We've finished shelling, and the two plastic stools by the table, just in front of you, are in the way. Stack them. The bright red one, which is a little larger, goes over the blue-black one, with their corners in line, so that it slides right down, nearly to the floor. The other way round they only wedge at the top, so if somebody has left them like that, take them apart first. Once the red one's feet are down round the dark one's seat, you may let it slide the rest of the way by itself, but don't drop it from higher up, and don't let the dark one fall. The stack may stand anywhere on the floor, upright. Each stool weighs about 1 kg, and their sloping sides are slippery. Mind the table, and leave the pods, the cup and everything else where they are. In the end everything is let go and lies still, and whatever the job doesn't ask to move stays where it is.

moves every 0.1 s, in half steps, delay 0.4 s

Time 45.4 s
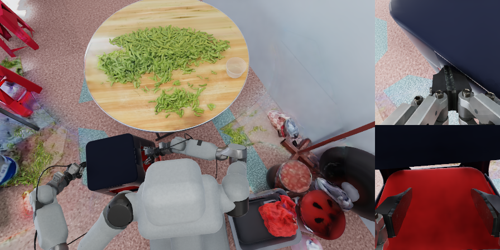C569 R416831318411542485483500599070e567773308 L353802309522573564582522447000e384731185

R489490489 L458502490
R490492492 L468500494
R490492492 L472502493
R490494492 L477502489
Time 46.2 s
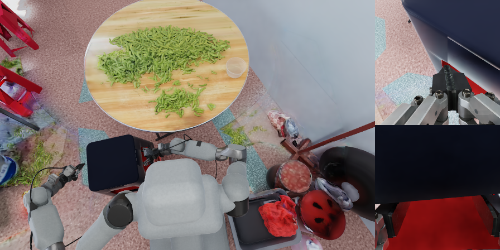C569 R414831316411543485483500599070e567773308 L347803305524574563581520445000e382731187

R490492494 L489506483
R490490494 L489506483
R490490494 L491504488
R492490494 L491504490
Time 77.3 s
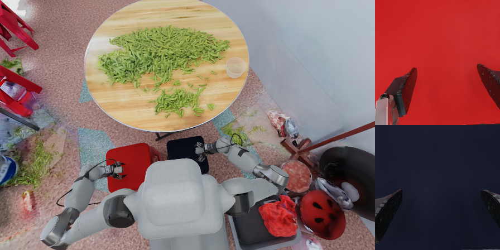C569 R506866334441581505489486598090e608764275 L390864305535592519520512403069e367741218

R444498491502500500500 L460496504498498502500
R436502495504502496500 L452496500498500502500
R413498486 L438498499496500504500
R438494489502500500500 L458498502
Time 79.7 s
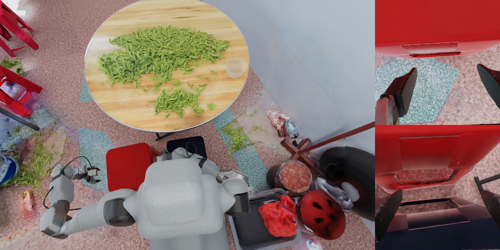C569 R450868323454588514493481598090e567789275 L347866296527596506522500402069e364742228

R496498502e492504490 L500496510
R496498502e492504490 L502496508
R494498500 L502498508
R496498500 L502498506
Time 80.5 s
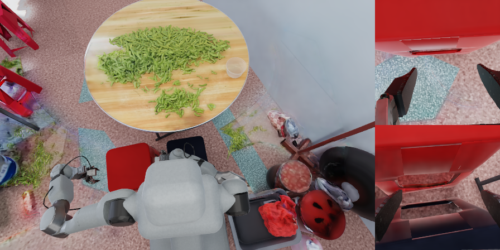C569 R447868322455588514494481598090e563790272 L345866296526596506522500402069e364742229

hold
hold
R502530500502500500500 L502530498
R504560502506502502500 L502560496
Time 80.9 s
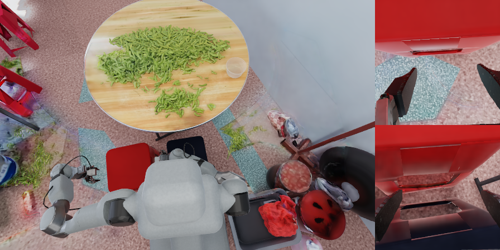C569 R447868323455588515494481598090e563790272 L345865296526596506522500402069e364743229

R512570499 L504566492
R518570497 L506562498
R518568503 L508566504
R516554501e489504487 L510548502
R532532500 L524522505
R542510506 L534508510
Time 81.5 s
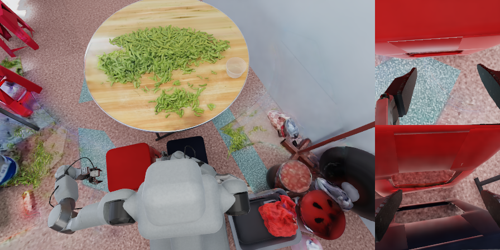C569 R448877323454587517495478597090e562791269 L347876295526596506521500402069e367750232

R560506509 L554506511500502496500
R564504507500500496500 L556508501498502494500
R568502507 L562506505498502494500
R584506512500498494500 L577506514500500490500
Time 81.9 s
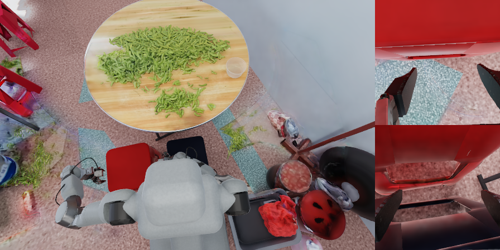C569 R453885324454587517495478597090e562791267 L351883299526596507522501403069e370755235

R591508514500498494500 L585506516503502488500
R591508514500500494500 L581506514502502490500
R592508511500500494500 L580504512500500490500
R590510508500500492500 L580504512500500490500
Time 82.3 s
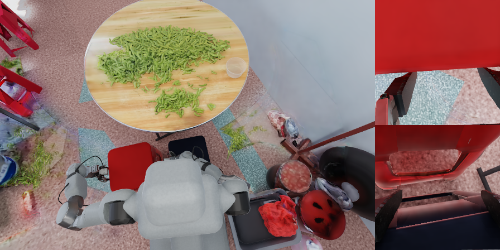C569 R461885325454587516494478597090e569789266 L359884301528596506522500402069e371756234

R592510511500500492500e543482486 L580504512500502490500
R592510511500500492500e543480486 L582504512500502490500
R591510512500500494500 L582504512500502490500
R593510513500498494500 L581504514500502490500
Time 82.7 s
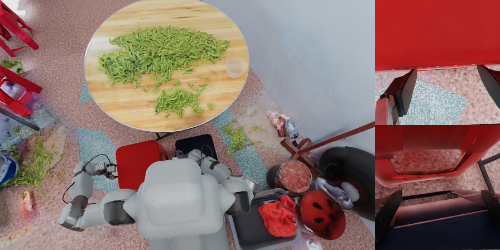C569 R476885327455588516491478597090e580786266 L373884306534594508522501402069e373759233

R595508513500498492500 L581502514500502490500
R591508512498500492500 L581500518503502488500
R589506512500500494500 L581498524503502488500
R591508514500500494500 L579500522502500490500
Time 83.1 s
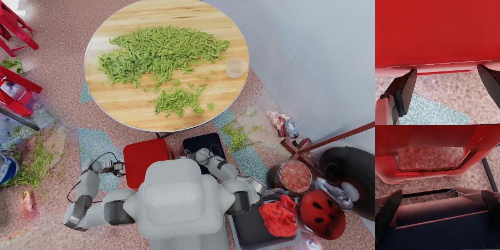C569 R491885329456589516489478597090e588782264 L387884309538592509522500402069e376762233

R593508513500500492500 L579498524502500490500
R593508515498500492500 L579498524502502490500
R595510513498500492500 L579498524502502490500
R595510517500500492500 L579498524502502490500
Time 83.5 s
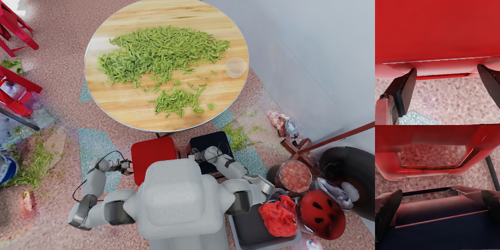C569 R507885331458590515487478597090e596776264 L402885313544589509521500402069e379766234

R597510517500500492500 L579498522502502490500
R597508515500500492500 L579496524502500490500
R595508515500500492500 L577496524502500490500
R595508515498500492500e520480495 L577498524502502490500
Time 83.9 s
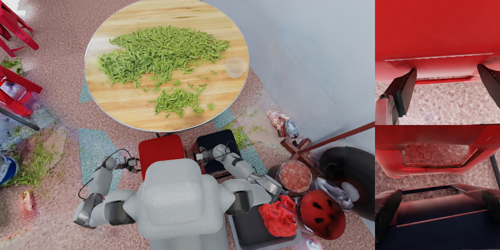C569 R521885334460591514485478596090e603771264 L416885318549586510521500402069e383770235

R595508515498500492500e518482495 L577498524502502490500
R595508517500502492500 L577498522502500490500
R599508515500500492500 L575498522502500492500
R597506517500500492500 L575498522502500492500
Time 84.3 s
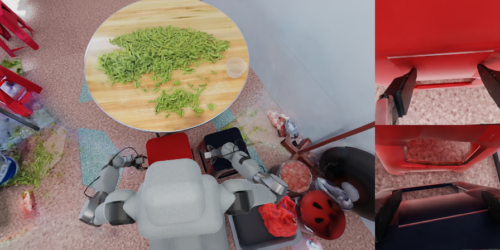C569 R534885336461591514482478596090e607767264 L428884321554584511521500402069e387774237

R597506519500500492500 L577496524502502490500
R591506518500502492500 L571498522502502490500
R579504516500502492500 L559498517500500492500
R565502513500500494500 L547500512
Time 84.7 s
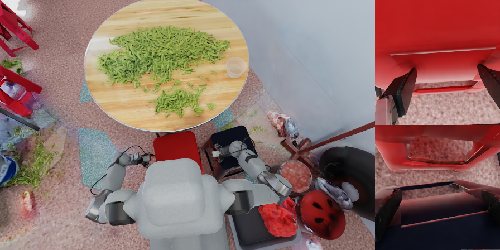C569 R548886338463592513480478596090e610764264 L441885325558581512521500402070e392778240

R558502511 L540500510500500496500
R548502510 L532500510
R544502510500502494500 L526500505502500496500
R540502508 L524500505
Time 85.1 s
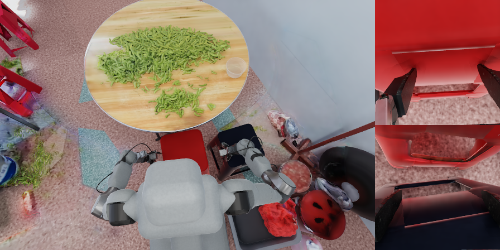C569 R562886341465593513479479595090e613761265 L454884330562577512520499402070e397781243

R538502508 L522500503
R538502506 L522500503500500496500
R538502506 L522498503
R540502506 L522498505
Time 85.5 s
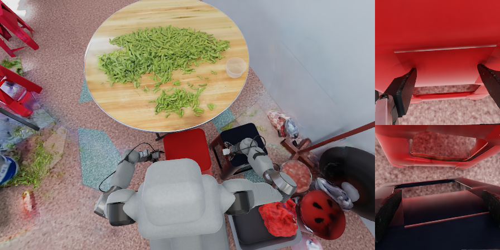C569 R566886342466593513478479595090e613760266 L458884331563576513520500402070e399782244

R536502506 L520498503
R530500505 L514498503
R524500505 L508500500
R522502503 L506500500
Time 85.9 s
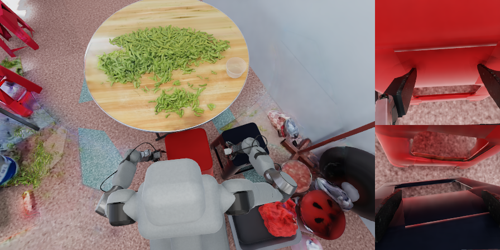C569 R569886343466593513478479595090e614759266 L461884332564575513520500402070e401783244

R520502503 L506500500
R520502503 L506500500
R520502503 L506500500
R520502503 L504500500
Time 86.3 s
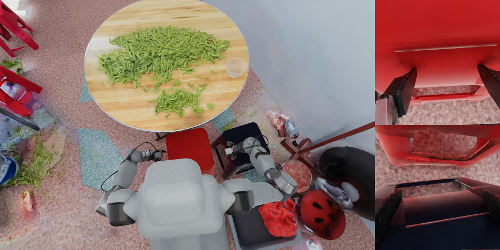C569 R570886343466593513478479595090e614759267 L463884332565575513520500402070e401783245

R520502503 L504500500
R520500503
R520500503
R518502503
R518502503
R520502503
R492494508498508498460 L484516497
R465488512498514502460 L468534494
R443484511500516508460 L466558496502496502500
R433484509500518510460 L474570503504494502500
R443490509499522512460 L486574499504494502500
R447492511499526514463 L484574501504494504500
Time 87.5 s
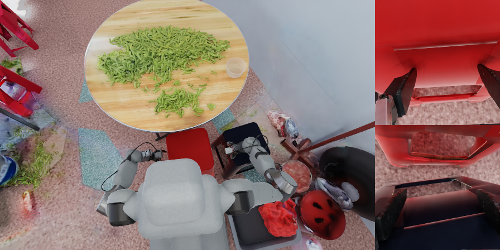C569 R569886344467594514482479596071e613760266 L462886332566574513519500402070e402784246

R464500506499528514478 L482568501502494504500
R468502506499528516493 L484562501502494504500
R476506505497530516500 L486558503504494504500
R480506505497530514500 L488554499502496504500
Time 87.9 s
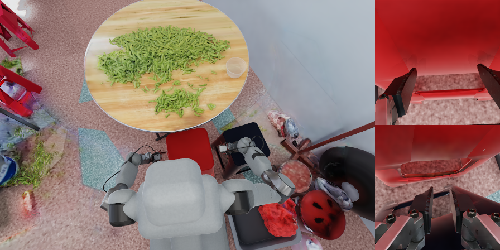C569 R557883347462591519500480598007e611763264 L460900333565574519523505403070e407786251

R490504502500518508500 L488536497
R488504501500516508500 L496526502
R486502507500520510500 L504522504500498502500
R484504501498520510500 L508520502
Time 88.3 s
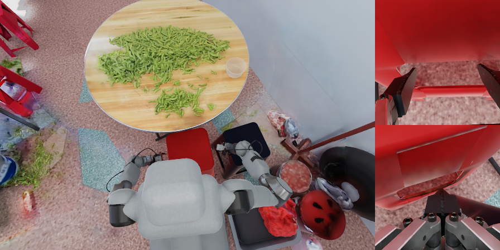C569 R551883348457587526520481596000e609766260 L460909334563574523525509404070e412787257

R490504500498516506500 L504516500
R494502502500512504500 L502512502
R490500504500510506500 L504510502
R492502502500510506500 L504510500
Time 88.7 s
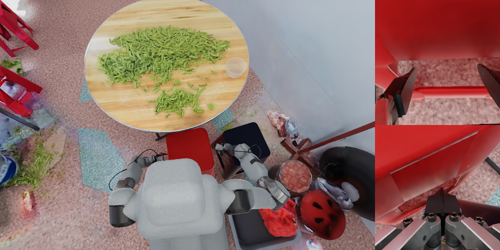C569 R548884349455584531534484593000e607768257 L461914335563574524526509404070e416788262

R494504502500512504500 L504510500
R496504500498510504500 L504508500
R496502500498506504500 L498506500
Re494506494 L492504500
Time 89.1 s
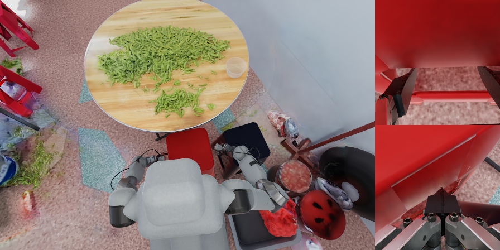C569 R546884350454582534542486590000e605770254 L464916335563574524526509404070e419788265

L490504500e488496503
L490502500
L484504495
L490502500
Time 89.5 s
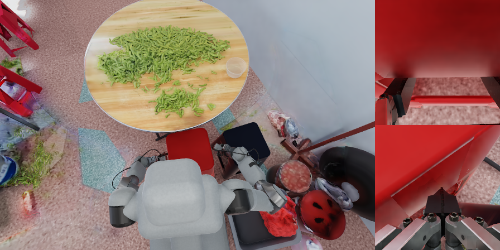C569 R545884350454581536547487587000e604771253 L466917336563574524526508404070e420788266

hold
hold
hold
hold
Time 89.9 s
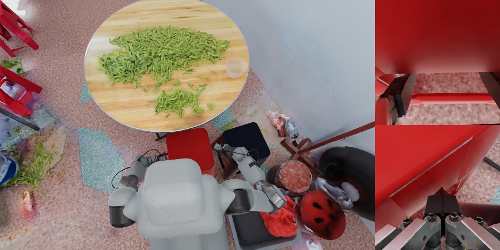C569 R545884350454581537547487587000e603771252 L465917336562575524526509404070e419788267

hold
hold
hold
hold
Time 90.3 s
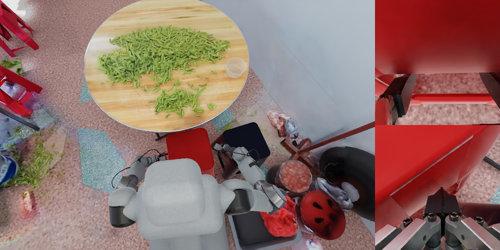C569 R545884350454581536547488587000e603771252 L465917335562575523526508404070e419788267

R486498497 L514502505
R474498495 L530504505
R466496492502498502500 L538498506502500496500
R470496491500496504500 L532492506
R472496491500496506500 L526488507502502496500
R467496488500496506500 L534484508504502494500
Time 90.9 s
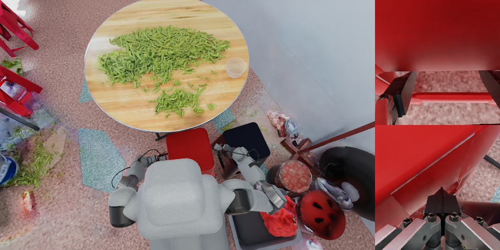C569 R543884350455582536548488587000e603772252 L467918336562575524527509404070e419788267

R461494484498496508500 L542482510504502490500
R455494482498494508500 L547478512504502490500e506500508
R457488482500496510500 L553470515505504488500
R459482482499496512500 L559458519507508488500
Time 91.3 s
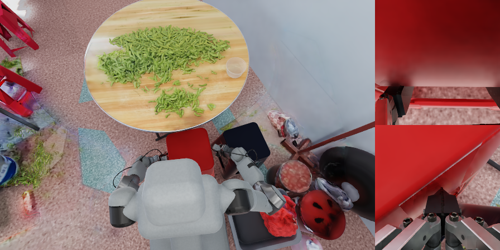C569 R542884349455581537547487587000e602772251 L468918336561575524527509404070e420788267

R467474480499498514500 L565444521507508484500
R475466483501498516500 L571434520507508482500
R477462481501498516500 L576430510505508480500
R479460479501500516500 L576426506505510480500
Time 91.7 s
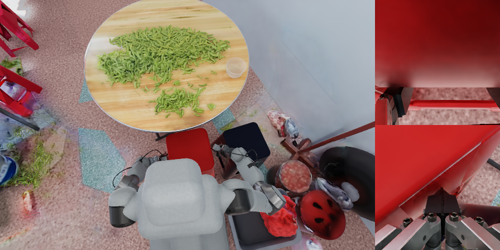C569 R542884349454581536548488587000e603772251 L468918335563574524527508404070e419788267

R483454481503500518500 L576422504505510480500
R485452483505500518500 L578420502505512480500
R491452482503502518500 L580416498507512480500
R493448480503502520500 L580414496507510482500e479496475
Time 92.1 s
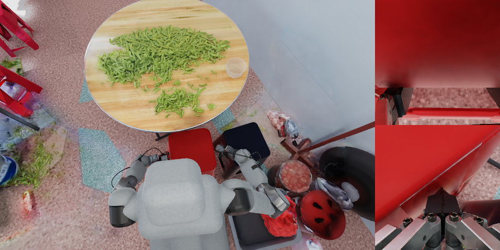C569 R547881347452579538551490585000e605769248 L472910336568571521523506403070e416787264

R499444478505502520500 L583410490507510484500e476496465
R503444474505502520500 L587406486509510486500
R511440471503504522500 L591396480509508486500
R515434471505504522500 L591388476511506489500
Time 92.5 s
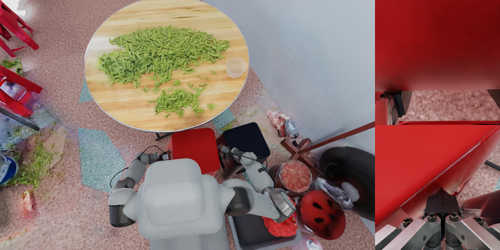C569 R554874344448574542557493582000e610763242 L479897335574565518519505402070e411787258

R520432467505504522500 L591380472510506491500
R522430463505502522500 L588376468510506492500
R522430461505502520500 L586374464510506494500
R522430463505502520500e510462462 L584374460510504496500
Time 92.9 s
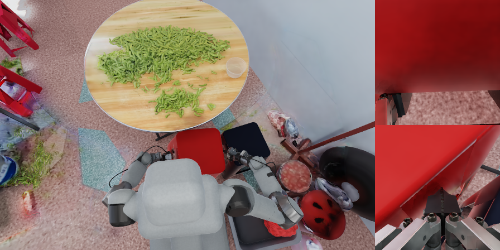C569 R562864340443567547562498578000e614756236 L488884332576563517516508402070e405785250

R520426465505500520500e508462466 L580376458508502496500
R520422469503498518500 L578374456506502496500
R517418473501496514500 L576372458504500494500
R511412483501494512500 L570370459504498494500
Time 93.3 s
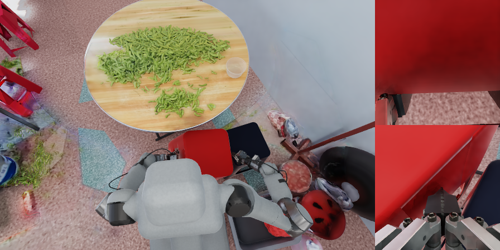C569 R571854334439560551566504575000e617748230 L496868327574564518514512402070e400783241

R500400490501492512500 L560372461502496492500
R496396492500492510500 L556370463500496490500
R490390496498492508500 L548370464497494486500
R484388499496490508500 L544368466497492484500e518500457
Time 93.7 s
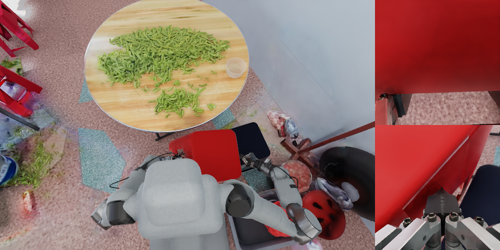C569 R581838329434553553568510573000e621737225 L506847319571567521516514402070e397780233

R480384505496488508500e501460480 L538370470495492484500e524502457
R480382509496490506500e497468478 L539368474495492482500
R479378513498492504500 L539368482495492480500
R481380511498492502500 L537374484495494480500
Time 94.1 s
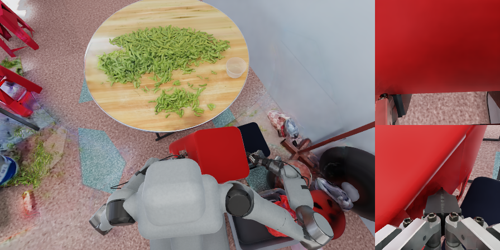C569 R585819328432553551566516573000e623726221 L512826314572565524523510403070e398779227

R482380509500492500500 L534384492499496480500
R480380507502492496500 L534392496501496480500e545518486
R476380503504492492500 L530406497503498478500e545514476
R472380497507492488500 L526414497505498476500
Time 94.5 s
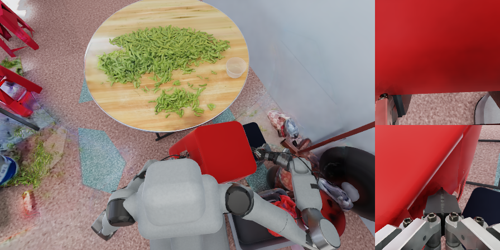C569 R587799331431555547565519573000e622719217 L516805310576560525530502405070e402780222

R470396491509490488500 L524438497507500476500
R471418489509490488500 L524454497507500478500
R469438486506492490500 L522468497505500482500
R467448486506492494500 L518472499505500484500
